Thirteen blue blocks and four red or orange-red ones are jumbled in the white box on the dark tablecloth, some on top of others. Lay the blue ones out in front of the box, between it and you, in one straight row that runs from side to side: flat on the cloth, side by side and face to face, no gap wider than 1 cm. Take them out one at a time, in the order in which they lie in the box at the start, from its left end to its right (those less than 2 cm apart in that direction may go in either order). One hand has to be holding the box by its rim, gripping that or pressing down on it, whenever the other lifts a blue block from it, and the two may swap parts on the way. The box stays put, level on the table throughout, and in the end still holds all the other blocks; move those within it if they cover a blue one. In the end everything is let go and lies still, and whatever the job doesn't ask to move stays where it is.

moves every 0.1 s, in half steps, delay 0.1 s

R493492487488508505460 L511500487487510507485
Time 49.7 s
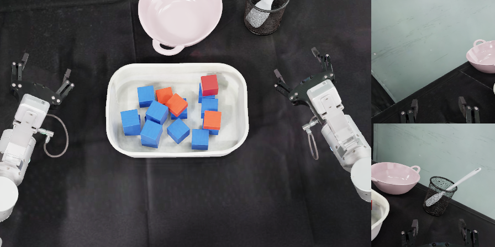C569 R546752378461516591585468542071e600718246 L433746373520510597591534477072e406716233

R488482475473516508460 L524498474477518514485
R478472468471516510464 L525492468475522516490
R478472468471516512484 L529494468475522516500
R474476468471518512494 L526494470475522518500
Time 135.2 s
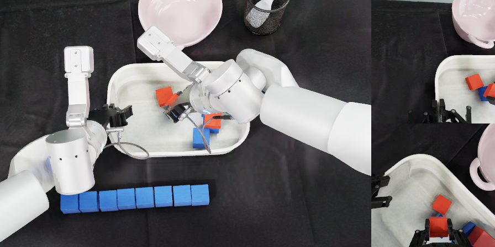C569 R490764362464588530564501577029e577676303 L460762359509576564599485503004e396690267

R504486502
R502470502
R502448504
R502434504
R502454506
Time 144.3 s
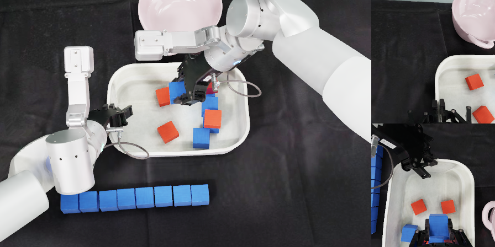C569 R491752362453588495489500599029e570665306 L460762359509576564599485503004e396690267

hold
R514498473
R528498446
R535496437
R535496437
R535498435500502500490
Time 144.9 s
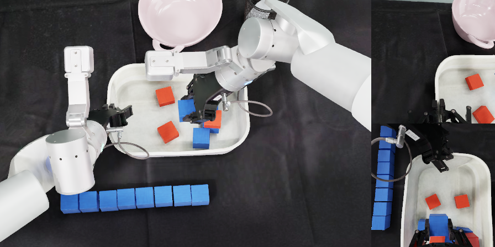C569 R497752350453588495489500599029e581663303 L460762359509576564599485503004e396690267

R535498435
R521498460
R521498462
R528498448
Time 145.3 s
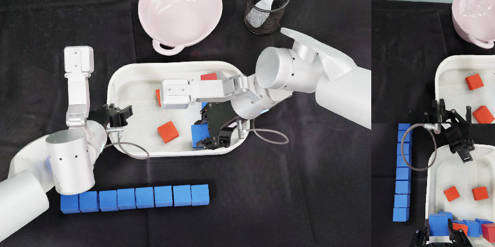C569 R502752340453588496490500600029e592662299 L460762359509576564599485503004e396690267

R535500437e559506466
R521500462e538508477
R515512461500502502490
R522526452
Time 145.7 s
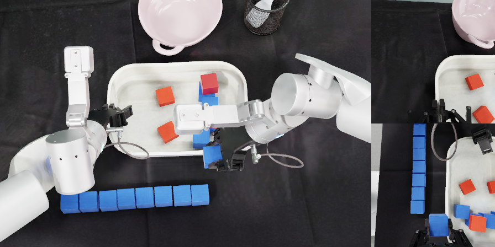C569 R507752330453588496491499600029e601663295 L460762359509576564599485503004e396690267

R529534438
R517544457
R506548476498502500490
R501544486
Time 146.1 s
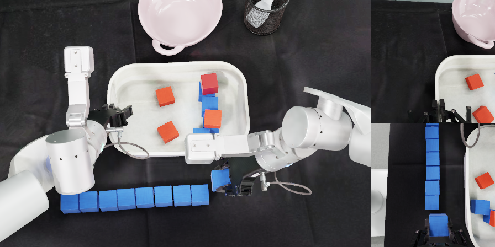C569 R511760322453588496492500600029e605666291 L460762359509576564599485503004e396690267

R501536490
R501528492
R500518496
R498516498
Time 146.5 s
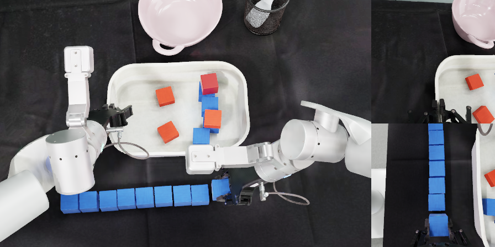C569 R511766320453588496492500600029e604669291 L460762359509576564599485503004e396690267

R498516502
R498516500
R498516502
R498516500
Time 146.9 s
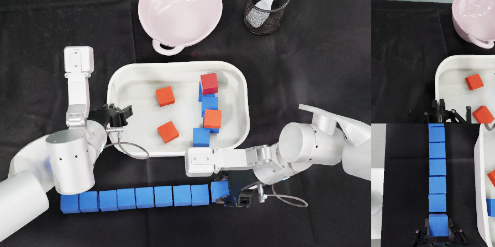C569 R511769320453588496492500600029e603670292 L460762359509576564599485503004e396690267

R498516500
R498510500500500500517
R498504502500500500517
R500500502502500500514
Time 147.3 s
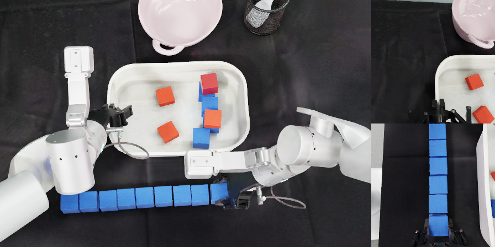C569 R511771320453588496492500600042e603671292 L460762359509576564599485503004e396690267

hold
hold
hold
hold
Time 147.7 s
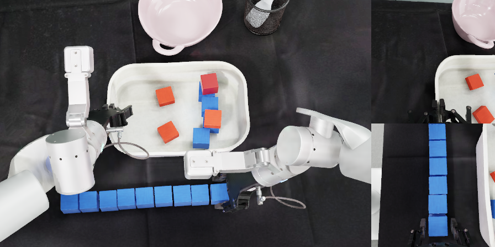C569 R511771320453588496492500600044e603670292 L460762359509576564599485503004e396690267

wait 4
R498474502500494498500
R498448506502488496500
R497448512508476495500
R495462514511466491500
R493470513511462491500
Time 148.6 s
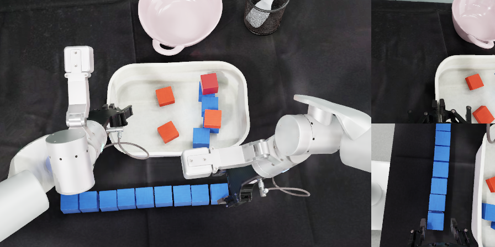C569 R511762321458590492475497597044e601665294 L460762359509576564599485503004e396690267

R492472519511462491500
R494476524511464489500
R492478525511464491500
R490482527511462491500
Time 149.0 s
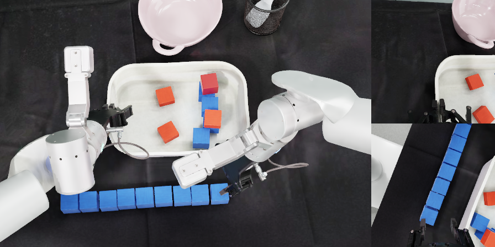C569 R509757324467594489449492586044e593659299 L460762359509576564599485503004e396690267

R492486529511462489500
R490490529511464489500e459492517
R490492531511464491500e459496515
R486496529511464493500
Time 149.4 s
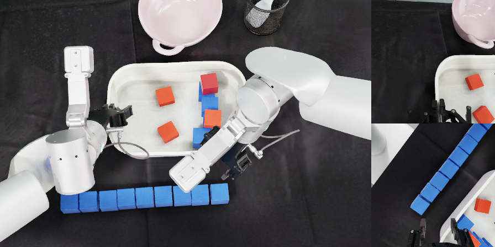C569 R508755330477597488427491568044e585656303 L460762359509576564599485503004e396690267

R488496529511464491500
R490498529511464489500
R488500531511462489500
R488500531511462489500
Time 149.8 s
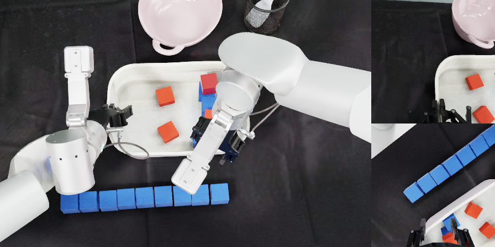C569 R506755336487599491411492544044e576655305 L460762359509576564599485503004e396690267

R490500531511464491500
R493498517504480494500
R495498516504484494500
R495500518506478494500
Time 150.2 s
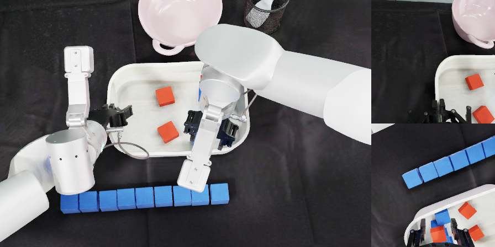C569 R505755341493600494404495526044e569654306 L460762359509576564599485503004e396690267

R493500517506478494500
R493500511504488496500
R493498511504488496500
R495500514504484496500
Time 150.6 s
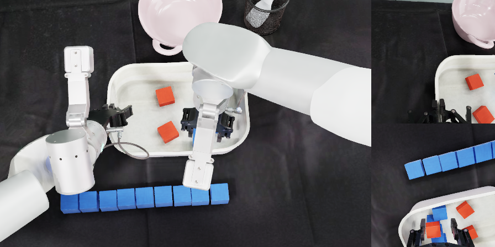C569 R504755343497600497401497513044e565654307 L460762359509576564599485503004e396690267

R493500515504482496500
R493500515504482494500
R495500510504490496500
R496500502
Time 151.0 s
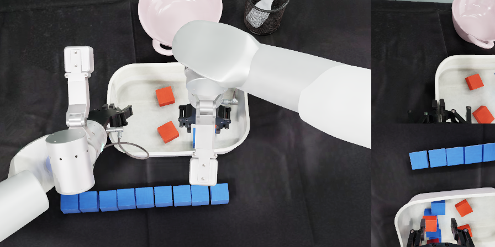C569 R503755346500600500400500502044e562654307 L460762359509576564599485503004e396690267

hold
hold
hold
R498528502
R496556502
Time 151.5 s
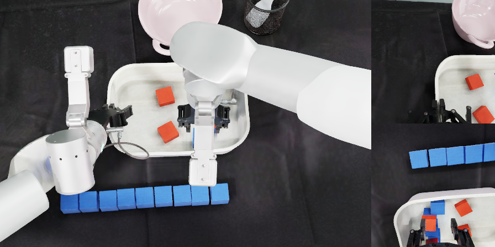C569 R503756347500600501400500502044e561655307 L460762359509576564599485503004e396690267

R498570496
R500570496
R500554496
R500538494e498538498
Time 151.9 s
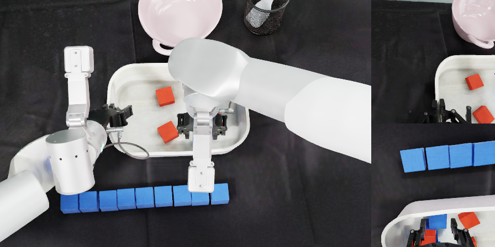C569 R503769346500600501400500502044e558662307 L460762359509576564599485503004e396690267

R498518498498498500460e502526498
R498508496498500502460
R502500502500500500468
R500500500500500500472
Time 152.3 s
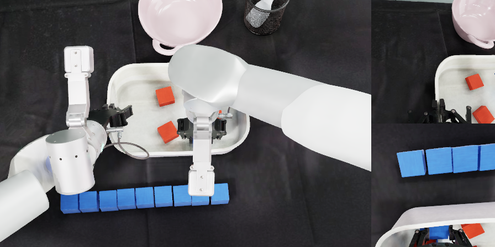C569 R503771346500600500400500501029e559665306 L460762359509576564599485503004e396690267

R500500500500500500472
R500500500500500500472
R500472500
R500444500
R498410506
R500392506
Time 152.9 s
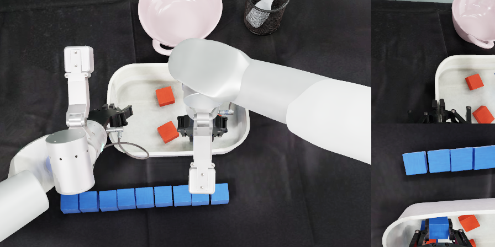C569 R503762345501600499400501501029e561660307 L460762359509576564599485503004e396690267

R500428506
R500474506
hold
hold
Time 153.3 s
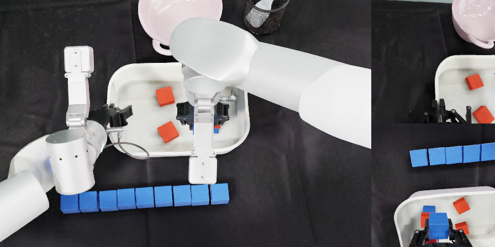C569 R503753346500600500400500501029e564654307 L460762359509576564599485503004e396690267

hold
R509500489500516500490
R516500477500532500490
R520500471500536500490
R520498471500536500490
R520498471500536500490e522480496
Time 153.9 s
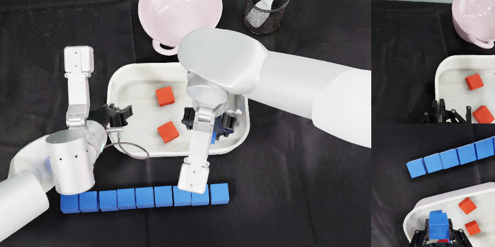C569 R506753341500600501404500527029e568653306 L460762359509576564599485503004e396690267

R520498473500536500490e520478496
R522498476500536500490
R520500473500536500490
R520500471500536500490
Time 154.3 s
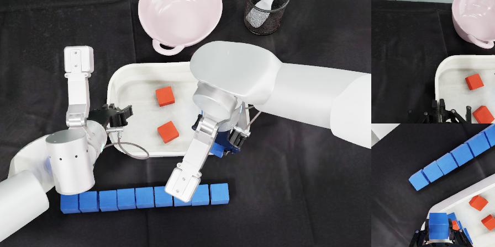C569 R510753336501600500415500552029e574651305 L460762359509576564599485503004e396690267

R518498471500536502490
R518500473500536502490
R518502473500536500490e521494494
R518506471500536500490e521498494
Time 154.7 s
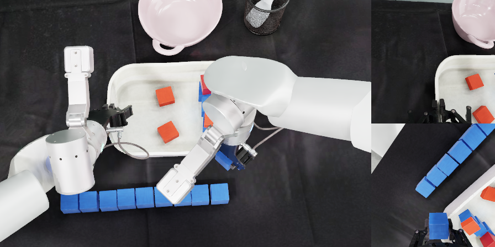C569 R514753330500600500432500574029e579651304 L460762359509576564599485503004e396690267

R520508475500536500490
R516514475500536500490
R514520475500536500490
R510524475498536502490
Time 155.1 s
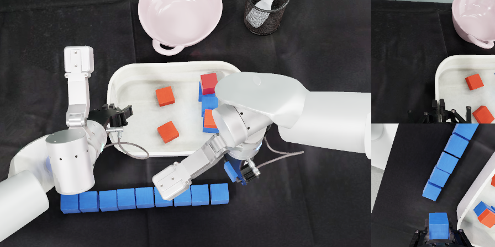C569 R518756325501600501455500589029e584653303 L460762359509576564599485503004e396690267

R510528477498536502490
R505532482500536500490
R503534484500538500490
R499536486498530502490
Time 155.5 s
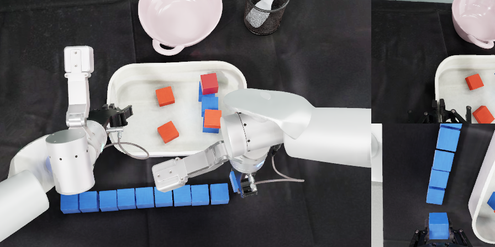C569 R519761322501600501481499598029e587661302 L460762359509576564599485503004e396690267

R499536490498520502490
R498532496498514500490
R500522496498508500490
R498516498
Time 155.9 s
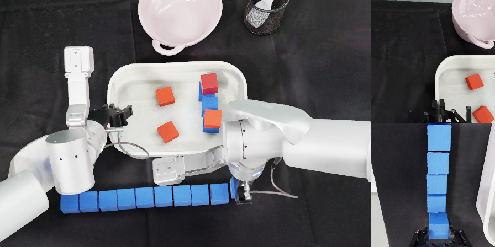C569 R519767321500600500491500600029e587668301 L460762359509576564599485503004e396690267

R498516500e490492505
R496516500e487490507
R500514504
R498514502
